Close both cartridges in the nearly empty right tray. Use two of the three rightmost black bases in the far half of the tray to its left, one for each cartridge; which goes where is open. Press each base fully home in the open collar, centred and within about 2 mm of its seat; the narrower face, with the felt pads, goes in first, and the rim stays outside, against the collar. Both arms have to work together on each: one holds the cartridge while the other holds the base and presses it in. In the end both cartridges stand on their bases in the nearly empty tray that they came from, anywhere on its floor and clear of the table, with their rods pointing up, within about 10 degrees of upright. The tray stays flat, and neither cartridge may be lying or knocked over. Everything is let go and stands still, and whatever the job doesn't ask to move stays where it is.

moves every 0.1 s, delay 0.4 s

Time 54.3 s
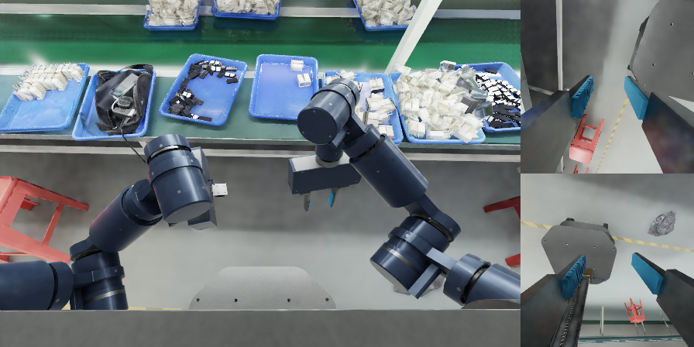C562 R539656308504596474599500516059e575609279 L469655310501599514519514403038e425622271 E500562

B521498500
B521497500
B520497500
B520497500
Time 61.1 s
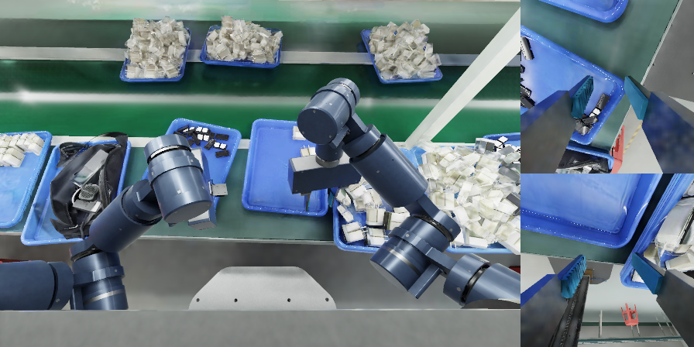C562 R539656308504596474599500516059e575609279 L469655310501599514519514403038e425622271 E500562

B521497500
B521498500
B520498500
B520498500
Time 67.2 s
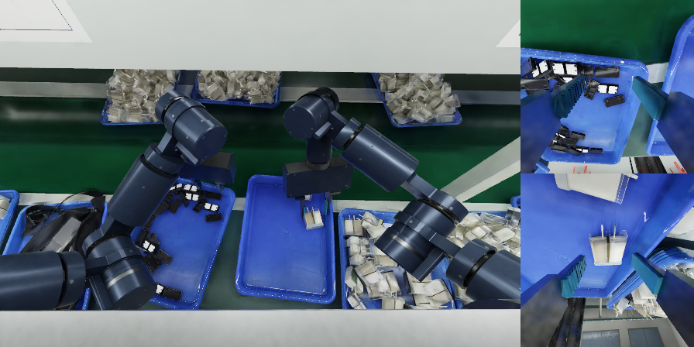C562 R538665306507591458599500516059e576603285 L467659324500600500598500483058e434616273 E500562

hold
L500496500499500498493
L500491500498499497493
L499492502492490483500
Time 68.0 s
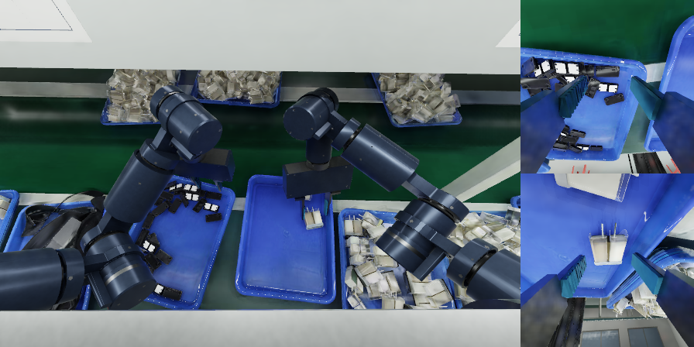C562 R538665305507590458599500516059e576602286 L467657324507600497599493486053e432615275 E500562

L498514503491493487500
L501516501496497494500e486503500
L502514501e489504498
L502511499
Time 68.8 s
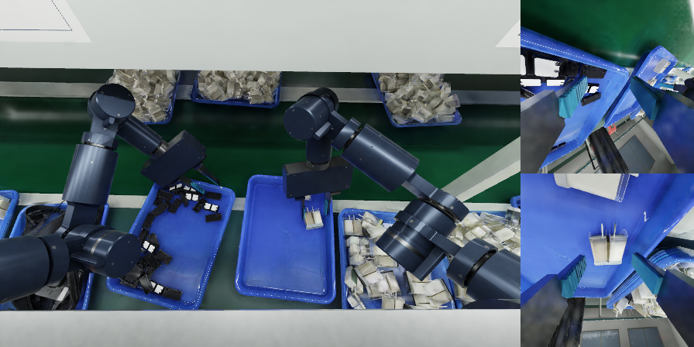C562 R538665305507590458599500516059e576602286 L466663326560576477580445525053e418618276 E500562

hold
L501502500
L502504499499500501500
L502504499
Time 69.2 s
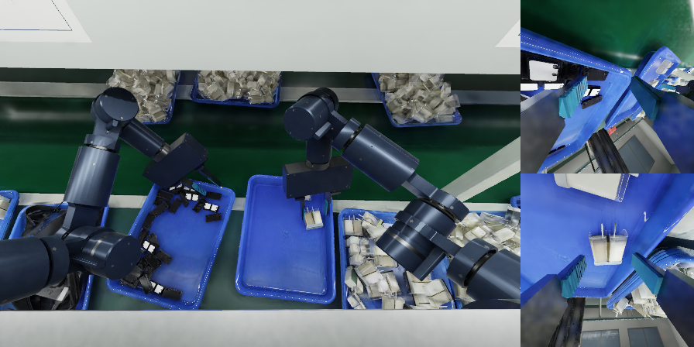C562 R538665305507591458599500516059e576602286 L467664326560576477580445525053e418619276 E500562

L501503499
L501503500
L502502500
L503501499
L504500499e496501500
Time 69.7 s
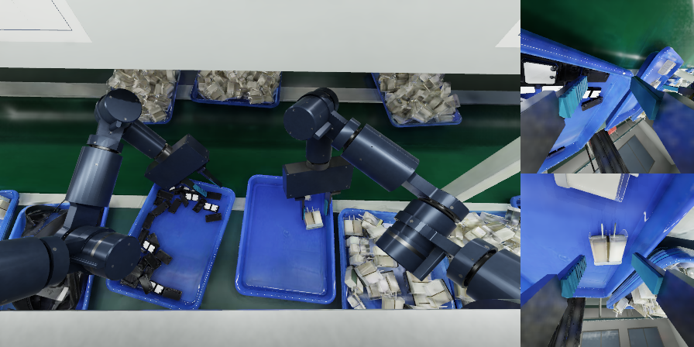C562 R538665305507591458599500516059e576602286 L467666325560577476580446525053e418618276 E500562

L505499499e495501500
L505500499
L505500499
L504500499
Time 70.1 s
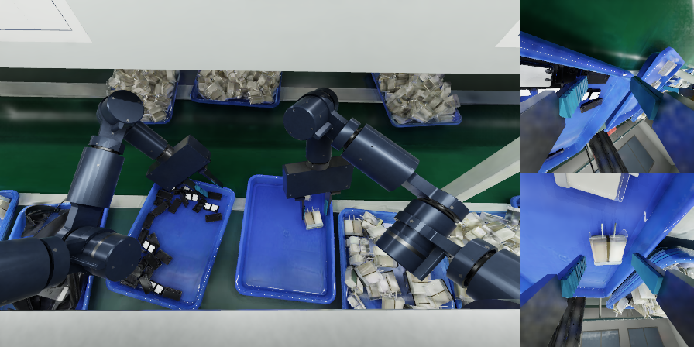C562 R538665305507591458599500516059e576602286 L469667325560577476580445525052e418619276 E500562

L503500499
hold
hold
hold
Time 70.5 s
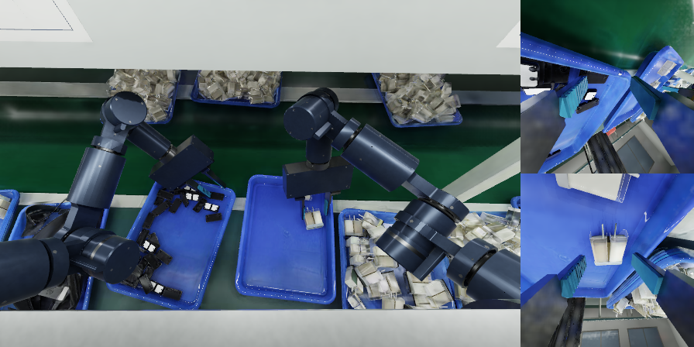C562 R538665305507591458599500516059e576602286 L471666325560577477580446525052e418619276 E500562

L499494500
L498489500
L497491499501507506500
L497494497501514512500
L496496496501519518500
L496499495502521521500
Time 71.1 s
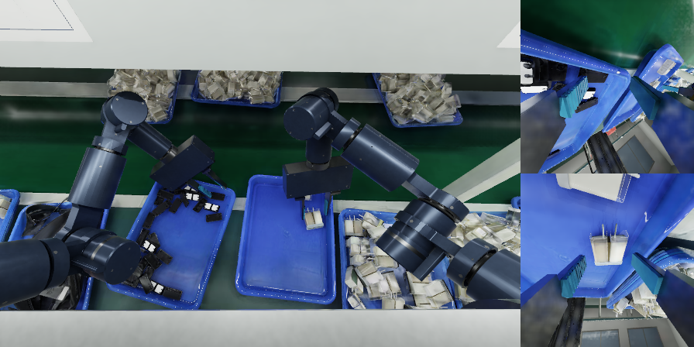C562 R538665305507591458599500516059e576602286 L471666325559577476580446525052e418618276 E500562

L496499496502522522500
L495499496502523522500e517466525
L496500497502521520500e519466520
L497502497502519518500
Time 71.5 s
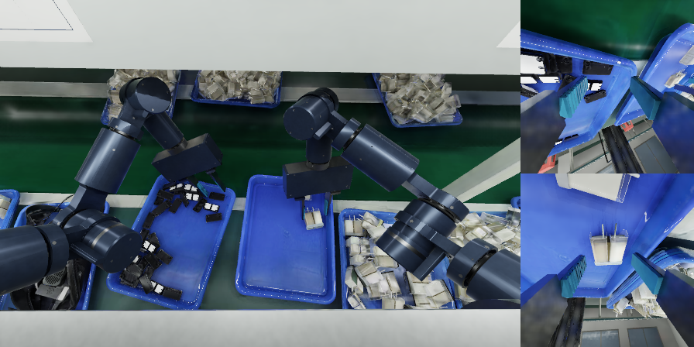C562 R538665305507591458599500516059e576602286 L470664323536587467593463506052e421611284 E500562

L501508500501511510500
L504513503501504503500
L502511502
L502507501
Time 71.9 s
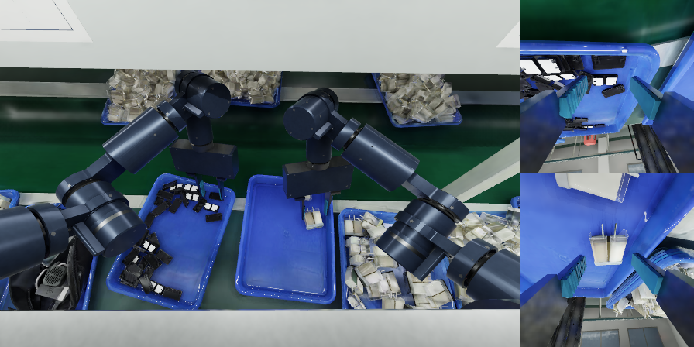C562 R538665305507591458599500516059e576602285 L468665320496593463596494474052e429598293 E500562

L501504500e498494505
Le497495505
hold
hold
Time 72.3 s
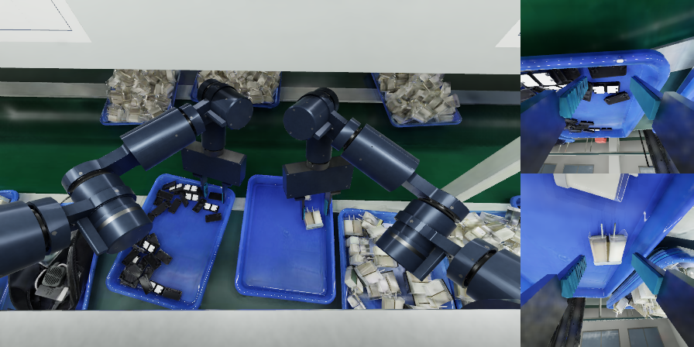C562 R538665305507591458599500516059e576602286 L469670321488593465595500467052e434593294 E500562

hold
L499499502
L498500503499500501500
L498501502
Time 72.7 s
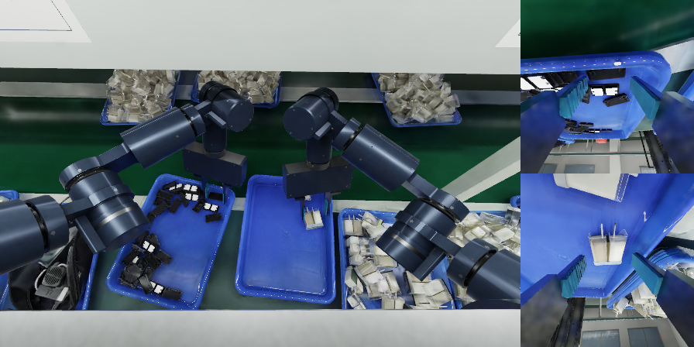C562 R538665305507591458599500516059e576602286 L469670320488593465594499467052e434592295 E500562

L500501502
L500502501
L500502500
hold
Le496498503
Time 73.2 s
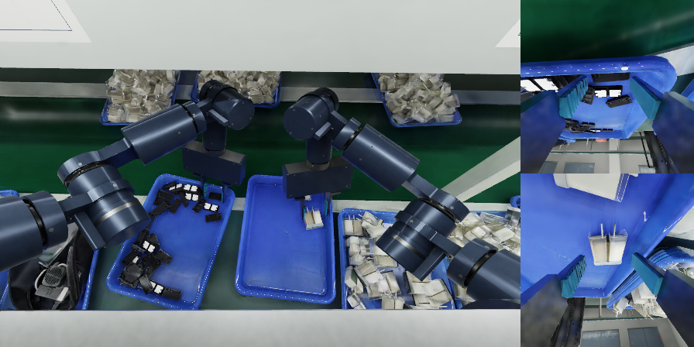C562 R538665305507591458599500516059e576602286 L468671322487593465594501467052e435589296 E500562

Le496497503
hold
hold
hold
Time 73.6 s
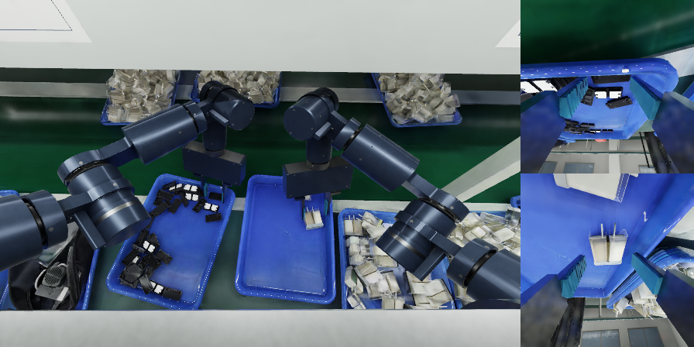C562 R538665305507591458599500516059e576602285 L468671321487593464594500467052e435589296 E500562

hold
hold
hold
hold
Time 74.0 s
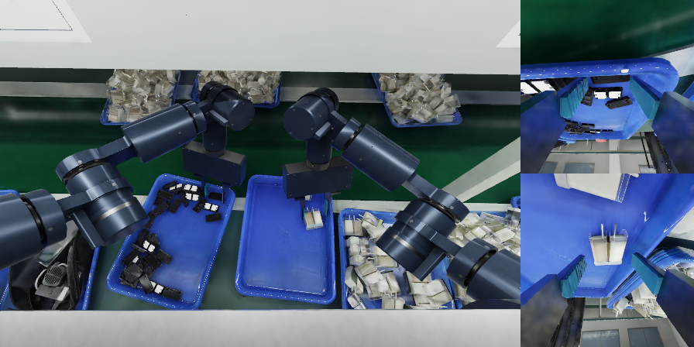C562 R538665305507591458599500516059e576602286 L468671321487593464594500467052e435588297 E500562

R500505499 L500501500
R499511498 L501502500
R499513499
R500513500
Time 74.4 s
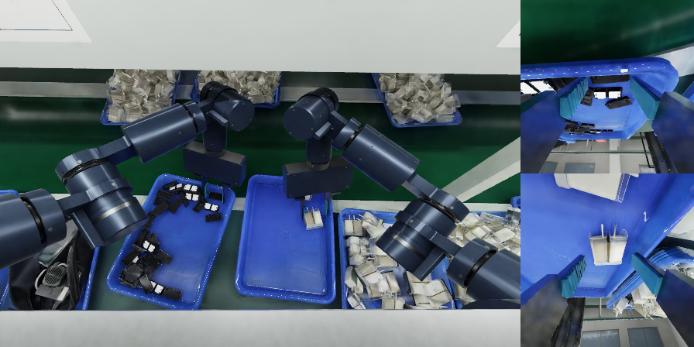C562 R538665305507591458599500516059e576602285 L468672321487593464594500467052e434588297 E500562

R500507500500500500460 L500500500500501500460
R500501500500500500460 L500500500500501500460
R500499500500500500460 L500500500500500500460
R500500500500500500460 L500500500500500500460
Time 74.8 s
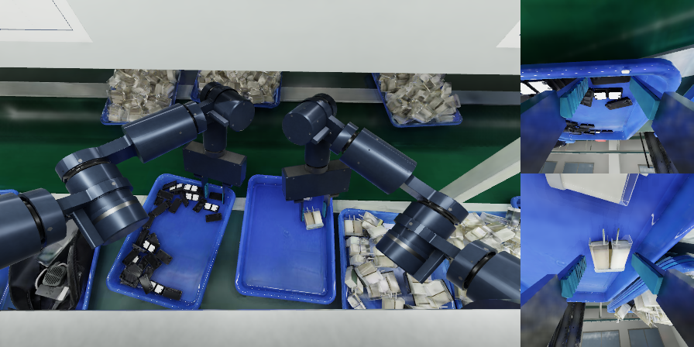C562 R538669305507591458599500516059e576603285 L468672321487592464594500467052e435588297 E500562

R500500500500500500460 L500500500500500500460
R500491500 L500493500
R500484500 L500486500
R498479500499503501490e508494508 L500479498500502498490
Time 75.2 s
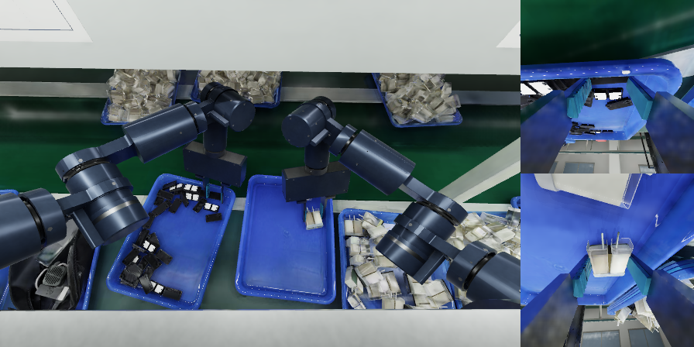C562 R538671305507591458599500516044e576603285 L468672321487592464594500467044e435588297 E500562

R496476499498506502490e510493509 L501476497501503496490e481508504
R492480498496516504490 L504477493502509490490e471517502
R486484497493525505490 L507477490503515484490
R483487497492529507490 L509480486505519480490
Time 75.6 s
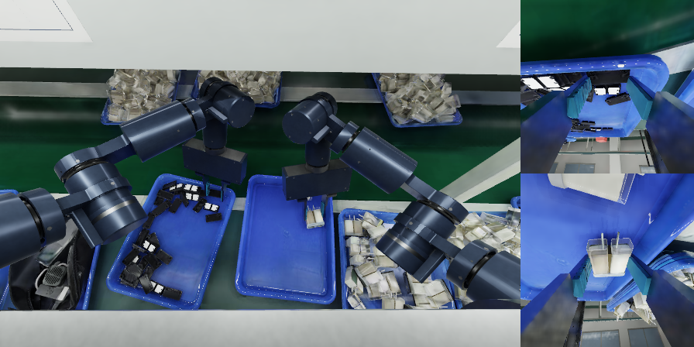C562 R538666305506590458599500515044e577603285 L469668322488593465594499466044e433589297 E500562

R481489496492531508490 L511481484507521477490
R481491496491532508490 L511482484508521477490
R481491496491532508490 L512482484510521478490
R482491496491532508490e516528473 L512482484512521479490
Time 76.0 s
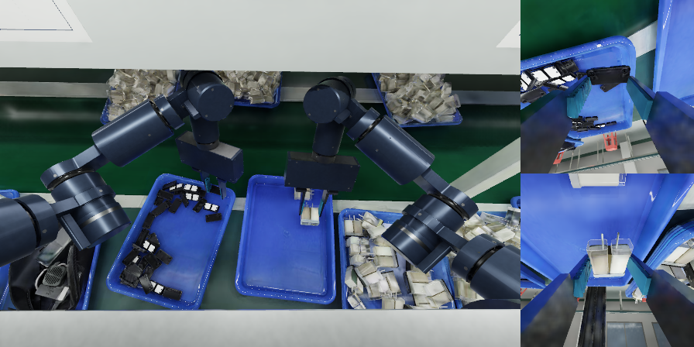C562 R533658304488587452599506486044e581604286 L472657319500595470586484451044e422597297 E500562

R482492496491532508490e513528467 L512482485514521480490
R482492497491532508490 L512482485516521481490
R481491497491532507490 L512482485517520481490e483520480
R481491496491533507490 L513481484519519482490e486520477
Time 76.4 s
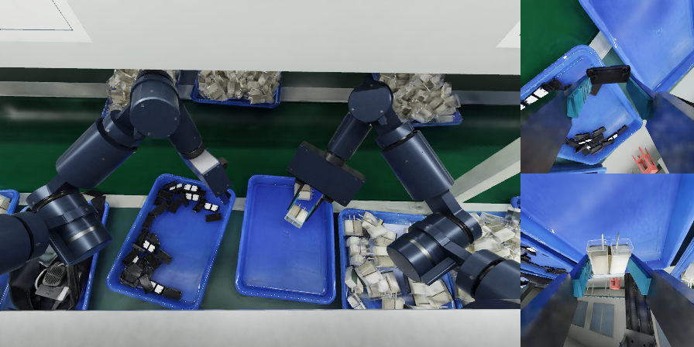C562 R524654303455578455580512441044e587614278 L477649312525595480556469423043e409607291 E500562

R480491496492534508490 L514481484520519483490
R481491496493530507490 L513487488516515487490
R483491497493525506490 L512493491512510491490
R487493498496514504490 L511500495506505495490e507511486
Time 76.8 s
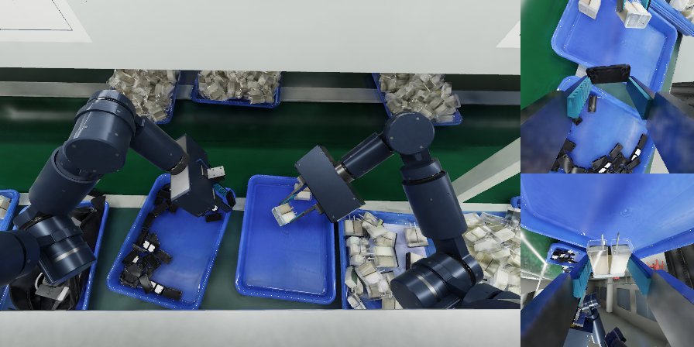C562 R517650302430566475540508409044e589625262 L483640306547588492520480404043e400615284 E500562

R490495498499505502490e504501493 L510504498e515509488
R495497500e508501502 L506503499
hold
hold
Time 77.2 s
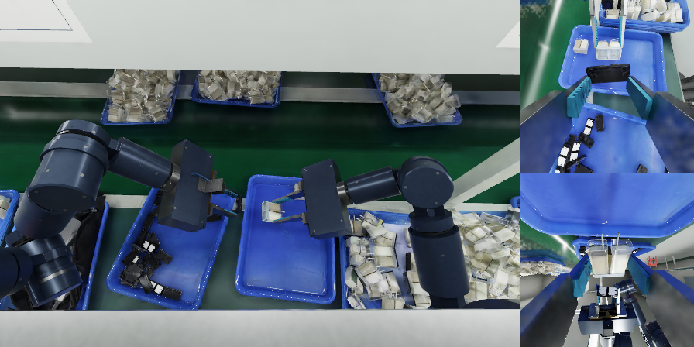C562 R509646301419558499501500400044e583631241 L488635301561579499498500400043e396620278 E500562

hold
L504505501503501501490
L509509501505503501490
L512511501506504501490
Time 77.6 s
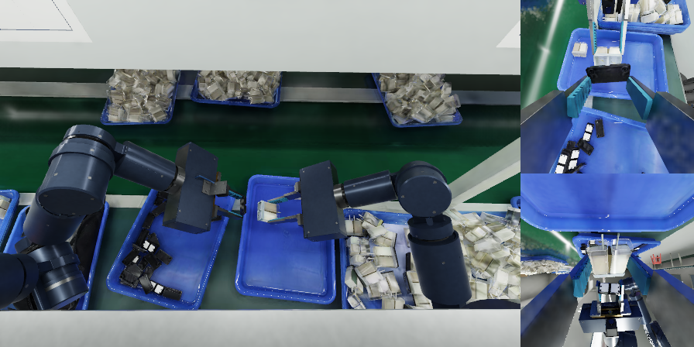C562 R507645301418557502498500400044e584631239 L490636301562578499498501400043e399623275 E500562

L513513501507504501490e515508487
L510510501504502501490e518509484
L509506499501500500490
L507504500
L506504500
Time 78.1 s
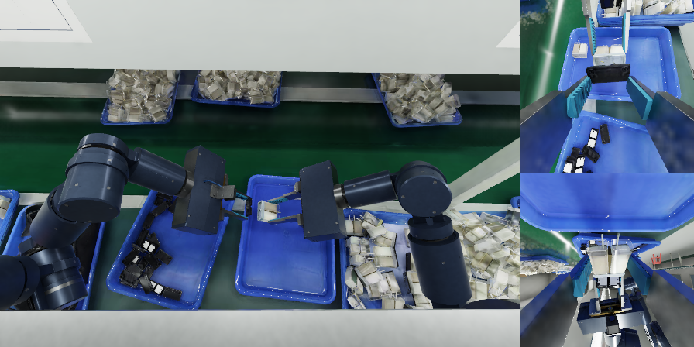C562 R507645301418557502498500400044e584631239 L494640302561579503494509401043e400624274 E500562

L507503500e516505489
L507503499e519505486
L507503499
L506503500
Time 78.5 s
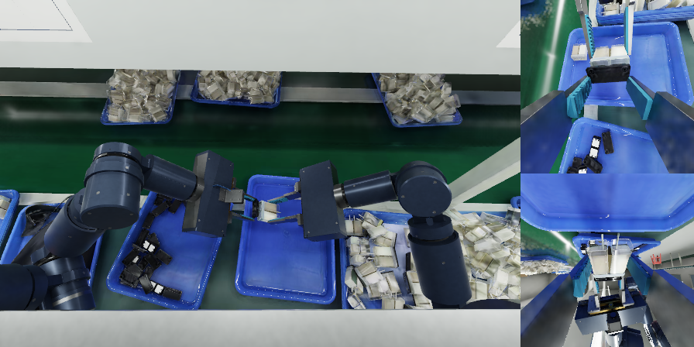C562 R507645301418557502498500400044e584631239 L497643302561579504493511401043e406626269 E500562

L503502500
Le506501495
Le506501495
hold
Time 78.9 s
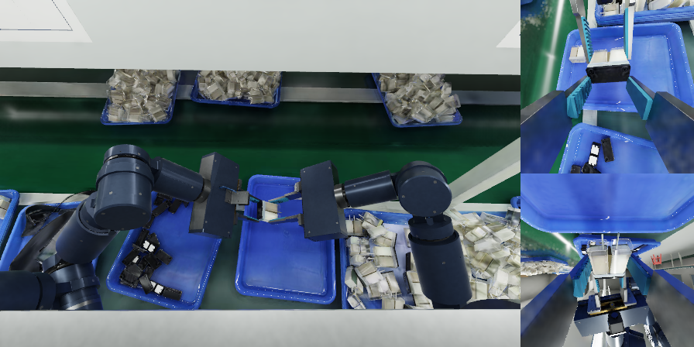C562 R508646301418558502497499400044e584631239 L500645301561579504492511401043e410627266 E500562

hold
hold
hold
hold
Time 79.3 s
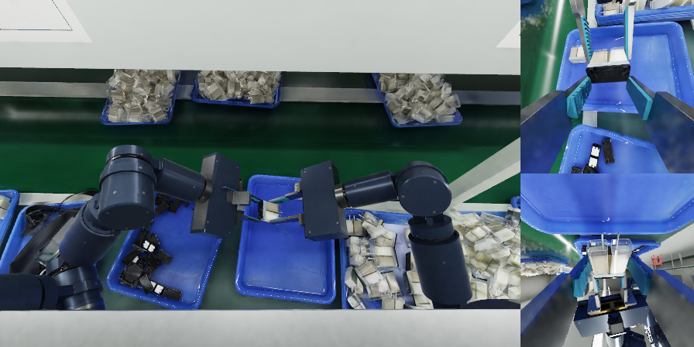C562 R508646301419558502497500400044e584631239 L500645302561579504492512401043e412628265 E500562

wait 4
R499499499
R499499500 L500500500500500500514
R500499501 L500500501500500501511
L493496500500500500507
L487492499e504502493
R500500500504499499490e512502500 L481493501496495502500e509501494
R500500500509498499490e515503497 L478494501491491503500
R501503499519494498490 L478501503482483506500
